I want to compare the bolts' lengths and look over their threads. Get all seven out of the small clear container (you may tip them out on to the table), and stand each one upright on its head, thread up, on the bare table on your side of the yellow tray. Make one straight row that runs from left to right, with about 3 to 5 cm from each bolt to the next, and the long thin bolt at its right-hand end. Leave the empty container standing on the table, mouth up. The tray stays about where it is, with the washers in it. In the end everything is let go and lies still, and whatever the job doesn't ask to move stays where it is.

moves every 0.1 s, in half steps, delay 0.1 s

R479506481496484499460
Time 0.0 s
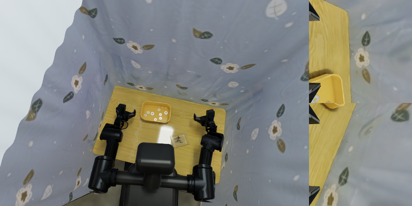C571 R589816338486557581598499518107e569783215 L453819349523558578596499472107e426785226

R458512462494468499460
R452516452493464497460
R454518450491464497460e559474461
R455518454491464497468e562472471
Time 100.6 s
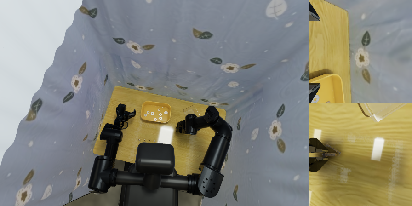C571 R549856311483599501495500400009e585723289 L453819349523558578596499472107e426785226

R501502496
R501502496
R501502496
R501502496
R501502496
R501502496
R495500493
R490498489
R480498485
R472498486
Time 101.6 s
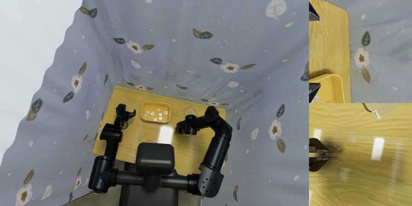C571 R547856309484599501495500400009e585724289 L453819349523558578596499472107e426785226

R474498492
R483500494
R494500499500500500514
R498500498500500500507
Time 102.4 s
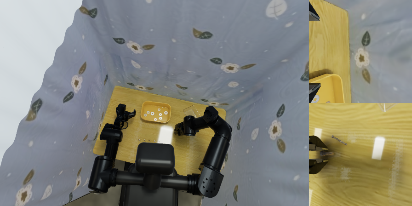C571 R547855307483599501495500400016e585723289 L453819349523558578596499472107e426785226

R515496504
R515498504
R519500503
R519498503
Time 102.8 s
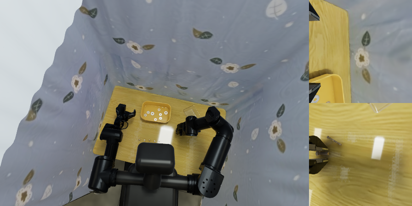C571 R550855306483599500495500400016e587722288 L453819349523558578596499472107e426785226

R521498505
R517498506
R511498504
R507498507
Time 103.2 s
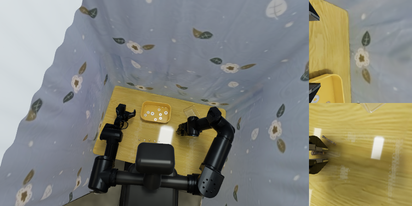C571 R552855306483599500495499400016e588722288 L453819349523558578596499472107e426785226

R505498505
R505498505
R503498506
R503498506
R503498506
R503498504
hold
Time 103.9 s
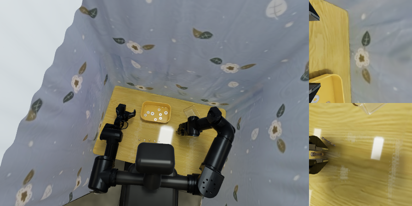C571 R552855307483599501495500400016e588722288 L453819349523558578596499472107e426785226

hold
R500502500
hold
R500504500
R498504500
R498504498
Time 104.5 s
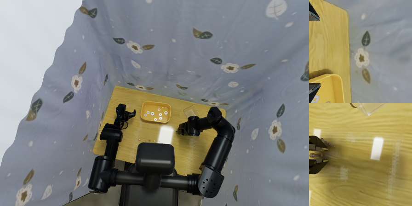C571 R553856307484599501494500400016e588722288 L453819349523558578596499472107e426785226

R496504499
R496504501
R496504501
R500500500
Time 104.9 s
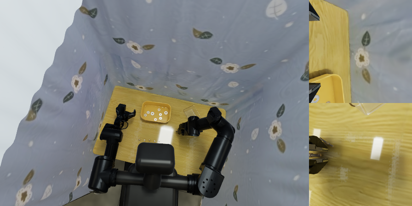C571 R553856307484599501494500400016e588723288 L453819349523558578596499472107e426785226

hold
hold
hold
R500502500500500500489
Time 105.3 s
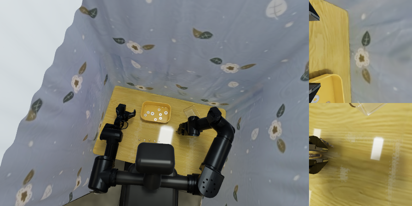C571 R553856307483599501495500400016e588723288 L453819349523558578596499472107e426785226

R500502500500500500489
R500502498500500500494
hold
hold
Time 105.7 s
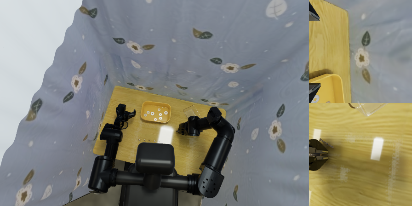C571 R553856308483599501495500400006e588722288 L453819349523558578596499472107e426785226

hold
R500502498500500500505
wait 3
R500486498
R500470498
R486468514510506511500
R472476528517514522500
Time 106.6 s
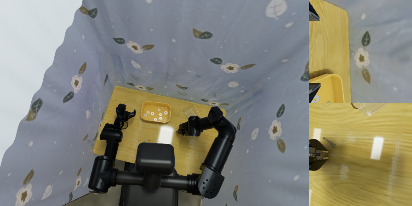C571 R552852308481598504493503400006e591721286 L453819349523558578596499472107e426785226

R468482515518516526500
R464484503518514526500
R462486487516514526500
R461486484516514528500
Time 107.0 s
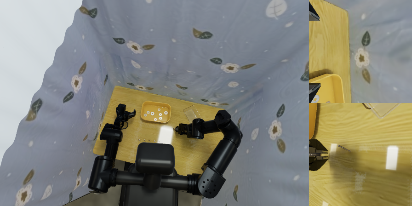C571 R544848310464591521481514403006e598722281 L453819349523558578596499472107e426785226

R462488473516514528500
R463490467514514528500
R461492457514512528500
R463494457514512528500
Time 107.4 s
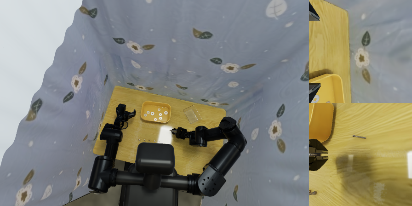C571 R536845305449578536469522408006e604728274 L453819349523558578596499472107e426785226

R464498451513512530500
R467500452513512530500
R485506468477540536500
R498508486440564545500
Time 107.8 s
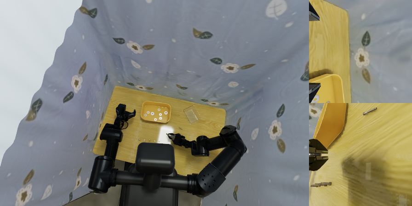C571 R530845297439565545449511415006e607736266 L453819349523558578596499472107e426785226

R502502502435570550500
R502500500437570550500
R497498496435570550500
R495498497435570550500
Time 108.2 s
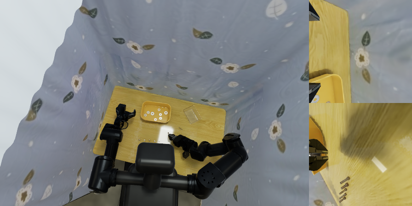C571 R531846297439565545421452462006e611741258 L453819349523558578596499472107e426785226

R496496501437570550500
R496496499435570550500
R494494501435570550500
R494494503437570552500
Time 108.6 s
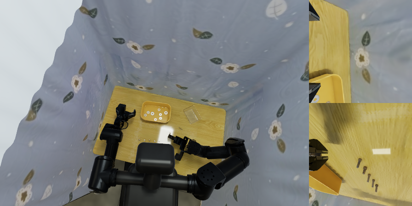C571 R531846297439565545444425534006e613743252 L453819349523558578596499472107e426785226

R496494503437570552500
R498496500435568550500
R501498504437568550500
R503498506436570548500
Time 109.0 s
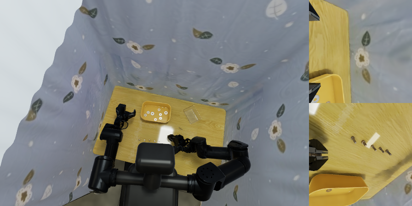C571 R530845296438564545504445583006e614744247 L453819349523558578596499472107e426785226

R503500504434570548500
R501500504437570550500
R490502485472542541500
R477502467505516532500
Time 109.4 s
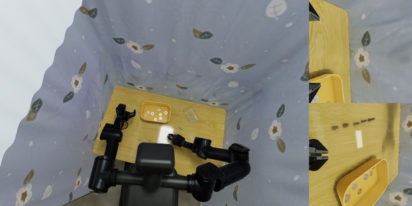C571 R529844297437560549554489583006e614748243 L453819349523558578596499472107e426785226

R473512453510508529500
R475516457510508529500
R484514472505504518500e478538477
R487516478506504515500e474540478
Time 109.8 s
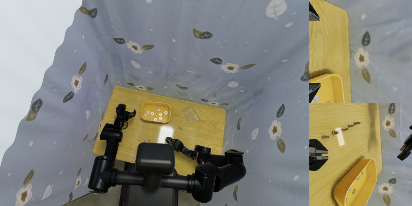C571 R524845289430544556559494580006e610756238 L453819349523558578596499472107e426785226

R486508488511508523500
R487518480507504517500
R488518488504504516500
R491514497507504517500
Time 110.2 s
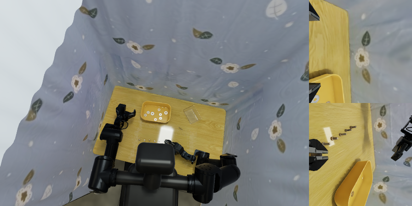C571 R522847287427530561563497577006e603764235 L453819349523558578596499472107e426785226

R491516497507504517500
R493514497506504513500
R493514497503502508500
R496512501
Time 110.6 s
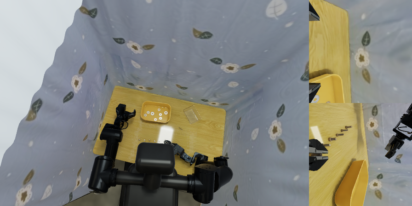C571 R521849286426521564565500576006e596771233 L453819349523558578596499472107e426785226

R499508504
R499504504
R500504502
R500504502
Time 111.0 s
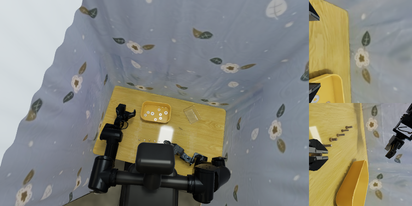C571 R521850287425520564565500576006e593773233 L453819349523558578596499472107e426785226

hold
hold
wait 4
R502504500500500498514
R502504500500500498509
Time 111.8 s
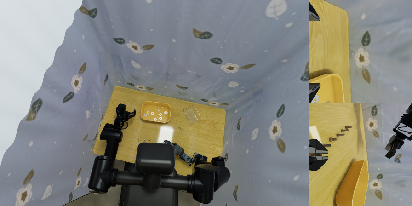C571 R521851287426520564565500576009e593773233 L453819349523558578596499472107e426785226

R504498497500500500505
R506496497
R518488485
R528478474
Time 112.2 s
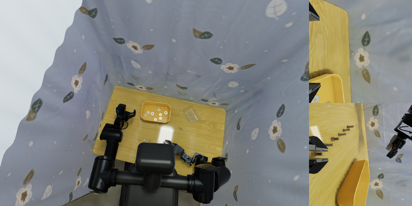C571 R523850286426520564565500576015e597770233 L453819349523558578596499472107e426785226

R522472487494498485500
R509464505487496470500
R502452538487494470500
R500458555487494470500
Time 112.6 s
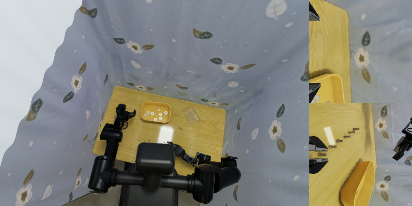C571 R526846285430540559563495578015e608759235 L453819349523558578596499472107e426785226

R502468570489492469500
R504472580490492471500
R503478558495496482500
R505480558498494484500
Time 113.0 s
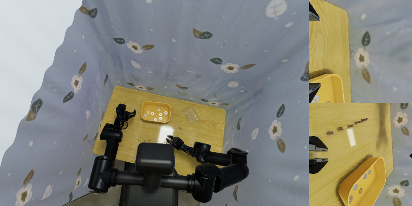C571 R526843297437558552558490581015e614750241 L453819349523558578596499472107e426785226

R517498560489492477500
R510486565495494482500
R514488565495494482500
R525500561489492477500
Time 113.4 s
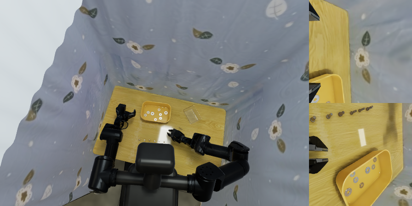C571 R531845305445572542552490585015e613746248 L453819349523558578596499472107e426785226

R522492564495494481500
R529494558495494481500
R542506550486490476500
R533500546493494481500
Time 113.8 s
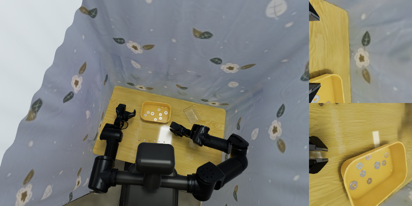C571 R539847314456584532545490589015e611744255 L453819349523558578596499472107e426785226

R531498534493494483500
R539508514489490479500
R539504518491492481500
R527502506492494487500
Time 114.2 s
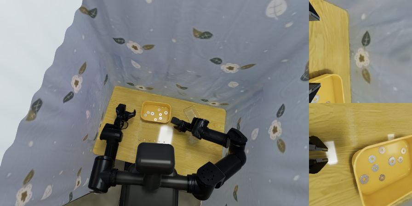C571 R546849318466591523539491592015e609742261 L453819349523558578596499472107e426785226

R522502497494494489500
R515502492497496490500
R509500493497496492500e500502498
R507500493497496494500
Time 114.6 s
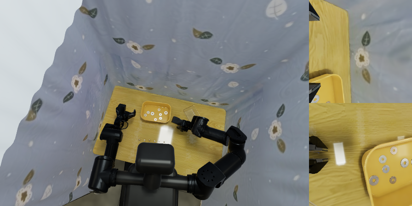C571 R551850316473595518536492593015e608741262 L453819349523558578596499472107e426785226

R505500491497496496500
R507502491495496495500
R509502493497498494500
R504498499
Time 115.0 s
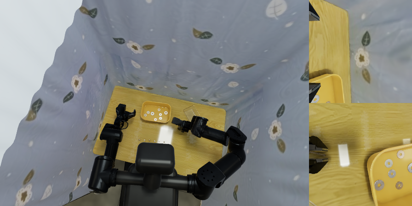C571 R553850315476596515534494594015e608740263 L453819349523558578596499472107e426785226

R500498500511452490500
R500496502522408485500
R498496498524396484500
R500498498526396482500
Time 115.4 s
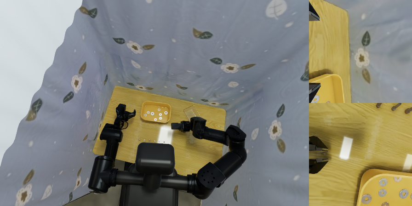C571 R552850314476596515480480596015e608737265 L453819349523558578596499472107e426785226

R504498501526396482500
R504498501524394482500
R507496507526396482500
R503496508526396482500e482476531
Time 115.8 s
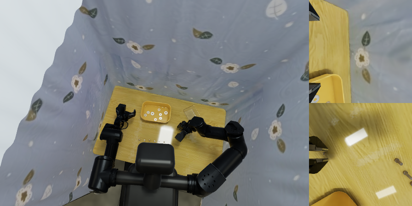C571 R553851314476596515416472547015e606731270 L453819349523558578596499472107e426785226

R503496508526396482500e478478532
R501496506526398484500
R501496504526396482500
R499494504526396482500
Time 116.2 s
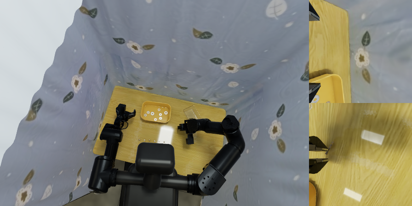C571 R554851314477596516407483468015e601726277 L453819349523558578596499472107e426785226

R496494503524394482500
R498496500524394482500
R498496498513440490500
R497496496502488498500
